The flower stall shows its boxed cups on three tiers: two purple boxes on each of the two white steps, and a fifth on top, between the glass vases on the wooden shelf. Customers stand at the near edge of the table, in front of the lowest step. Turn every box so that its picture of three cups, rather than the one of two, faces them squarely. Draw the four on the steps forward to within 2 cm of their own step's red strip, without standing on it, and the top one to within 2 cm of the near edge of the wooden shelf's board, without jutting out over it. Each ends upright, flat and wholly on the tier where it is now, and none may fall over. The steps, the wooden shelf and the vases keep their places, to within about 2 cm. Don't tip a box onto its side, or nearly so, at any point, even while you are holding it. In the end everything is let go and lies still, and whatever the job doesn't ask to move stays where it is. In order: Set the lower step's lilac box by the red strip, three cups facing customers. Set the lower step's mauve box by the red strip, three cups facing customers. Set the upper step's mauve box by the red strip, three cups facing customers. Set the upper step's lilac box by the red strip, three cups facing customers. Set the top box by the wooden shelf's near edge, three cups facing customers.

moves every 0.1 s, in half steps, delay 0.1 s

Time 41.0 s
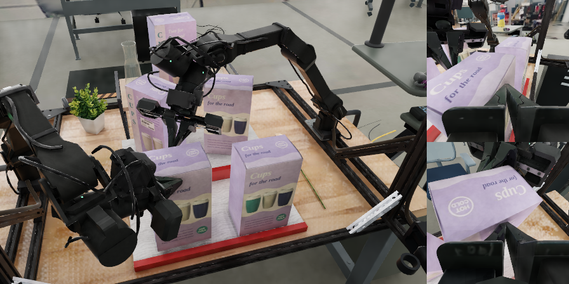C538 R480614383475561425403487522000 L487613362572525564566504425000

R516506484496494500500 L500514514
R516502484498494500500 L502510512
R516502482498494500500 L503506510
R516502482498494500500 L503506510
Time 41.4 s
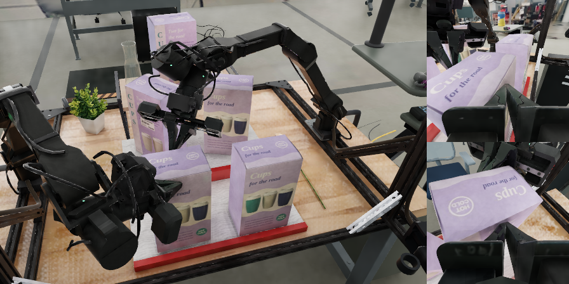C538 R480616383475561425403487522000 L486615363572525564566504425000

R512500487498496500500 L501504510
R509500493500498502500 L501504508502498502500
R511500491 L501502508
R509500491 L501504506
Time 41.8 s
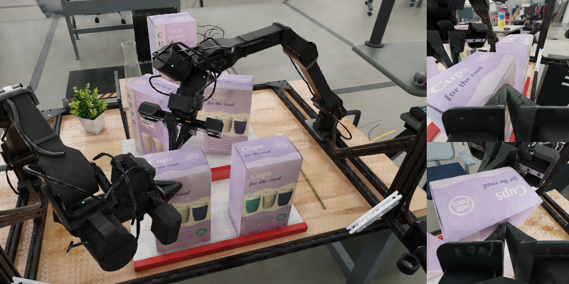C538 R480616383474560425404486522000 L486616363572525564566504425000

R504500497500498498500 L501502504
R502502496502500498500 L502502502
R502500498 L502502502500500500500
R502502498 L502502502
